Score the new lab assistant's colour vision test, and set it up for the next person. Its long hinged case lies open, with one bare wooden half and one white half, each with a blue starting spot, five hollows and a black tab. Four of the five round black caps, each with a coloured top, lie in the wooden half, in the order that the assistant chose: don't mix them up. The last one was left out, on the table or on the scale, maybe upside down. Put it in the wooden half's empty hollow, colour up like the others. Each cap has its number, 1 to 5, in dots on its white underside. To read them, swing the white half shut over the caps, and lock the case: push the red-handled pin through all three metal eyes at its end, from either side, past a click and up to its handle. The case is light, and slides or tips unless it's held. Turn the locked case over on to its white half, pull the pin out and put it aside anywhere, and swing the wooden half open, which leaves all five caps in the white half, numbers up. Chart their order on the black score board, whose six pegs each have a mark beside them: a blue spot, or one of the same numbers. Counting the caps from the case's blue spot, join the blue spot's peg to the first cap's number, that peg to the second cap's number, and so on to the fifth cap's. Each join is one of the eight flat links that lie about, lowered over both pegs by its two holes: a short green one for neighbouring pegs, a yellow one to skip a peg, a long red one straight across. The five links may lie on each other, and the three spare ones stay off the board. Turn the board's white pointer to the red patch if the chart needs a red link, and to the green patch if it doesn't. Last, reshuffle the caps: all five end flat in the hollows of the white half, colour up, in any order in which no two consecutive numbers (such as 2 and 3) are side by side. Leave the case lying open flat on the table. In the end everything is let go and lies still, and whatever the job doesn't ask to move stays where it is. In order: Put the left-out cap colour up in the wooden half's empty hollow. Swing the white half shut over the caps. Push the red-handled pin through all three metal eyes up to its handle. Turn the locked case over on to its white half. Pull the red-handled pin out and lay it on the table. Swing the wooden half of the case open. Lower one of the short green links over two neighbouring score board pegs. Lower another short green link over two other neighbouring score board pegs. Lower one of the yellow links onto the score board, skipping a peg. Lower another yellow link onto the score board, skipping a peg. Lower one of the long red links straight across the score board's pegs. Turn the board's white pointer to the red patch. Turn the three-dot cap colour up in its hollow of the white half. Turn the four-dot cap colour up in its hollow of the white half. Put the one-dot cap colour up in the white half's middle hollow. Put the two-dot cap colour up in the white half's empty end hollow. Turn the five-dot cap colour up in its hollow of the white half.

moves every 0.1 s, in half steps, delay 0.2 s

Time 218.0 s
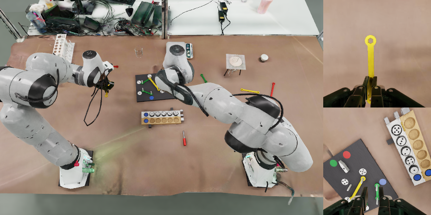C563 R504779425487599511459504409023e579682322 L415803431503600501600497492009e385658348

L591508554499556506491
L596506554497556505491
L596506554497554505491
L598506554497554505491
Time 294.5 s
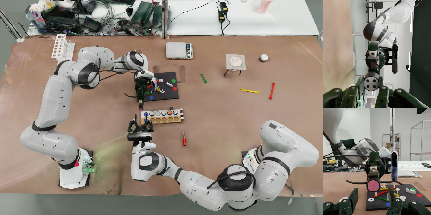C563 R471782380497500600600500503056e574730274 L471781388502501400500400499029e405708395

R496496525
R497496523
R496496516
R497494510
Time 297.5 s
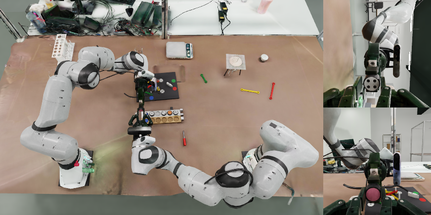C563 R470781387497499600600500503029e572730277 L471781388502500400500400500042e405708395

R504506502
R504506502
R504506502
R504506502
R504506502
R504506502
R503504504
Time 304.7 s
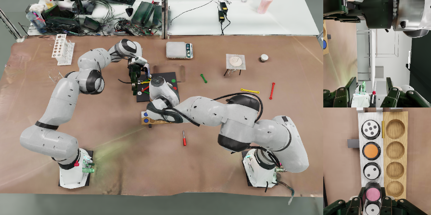C563 R494817398501600501506501400029e572692327 L460781414502501400500400499055e403733401

R494504503
R494504503
R494504503
R494504503
R494504503
R495502502
R496500503
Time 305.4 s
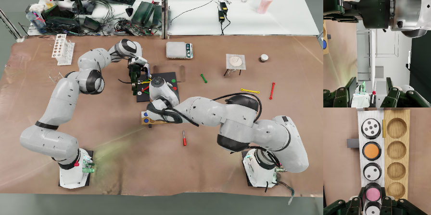C563 R494819398501600501506501400029e571693328 L460781414502501400500400499055e403733401

R497498501
R498496499
R501496498
R501496498
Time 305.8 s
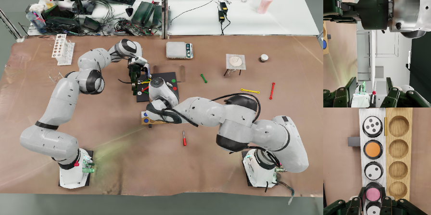C563 R494819399501600501506501400029e571694328 L460781414502501400500400499055e403733401

R501496498
R501496498
R501496498
R501498498
R503498499
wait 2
R503500499
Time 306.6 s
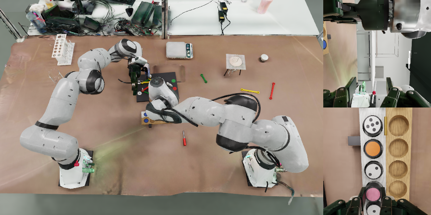C563 R493819399501600501506501400029e571694328 L460781414502501400500400499055e403733401

R501502498
hold
R501504498
R501504498500500500527
R500504500500500500527
R500504500500500500527
R500504500500500500520
R500504500500500500508
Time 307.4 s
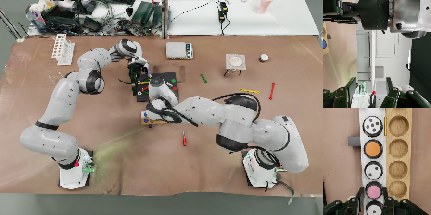C563 R493819399501600501506501400042e571694328 L460781414502501400500400499055e403733401

R500504500
R500504500
R500504500
R500504500
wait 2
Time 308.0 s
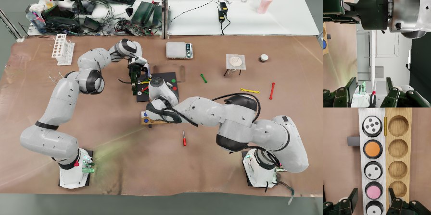C563 R493819398501600501506501400056e570694328 L460781414502501400500400499055e403733401

hold
R491476500
R485450499
R470458498
R463470497
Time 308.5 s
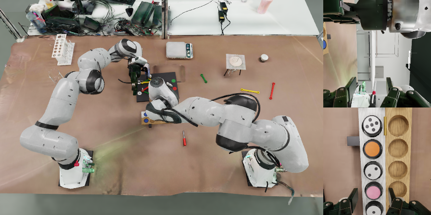C563 R493819398501600501506501400056e570694328 L460781414502501400500400499055e403733401

R463486494
R468500497
R472510501
R482516504502506496500
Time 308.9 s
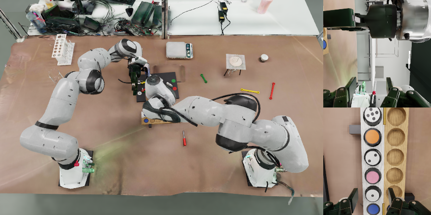C563 R487815397499600500508500400056e570694328 L460781414502501400500400499055e403733401

R490520506502506496500
R495520506502506496500
R495518504501506498500
R495516502
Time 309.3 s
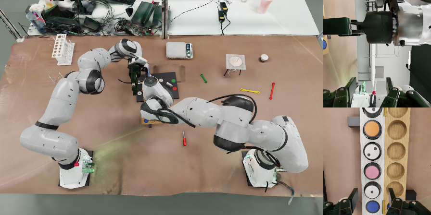C563 R485817397500600500508500400056e568697329 L460781414502501400500400499055e403733401

R495510502
R495506502
R494500503
R494498503
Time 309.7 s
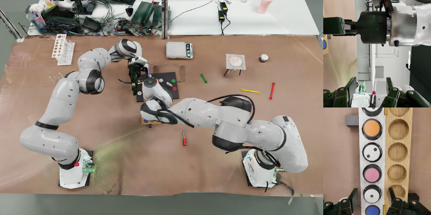C563 R485820397501600500508499400056e568699329 L460781414502501400500400499055e403733401

R492498503
R494498503
R494498503
R496500503
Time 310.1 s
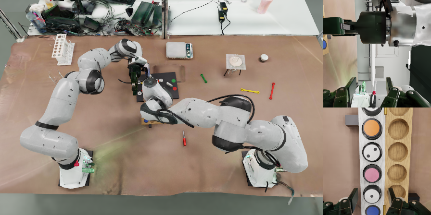C563 R485820397501600500508499400056e568699329 L460781414502501400500400499055e403733401

hold
hold
hold
hold
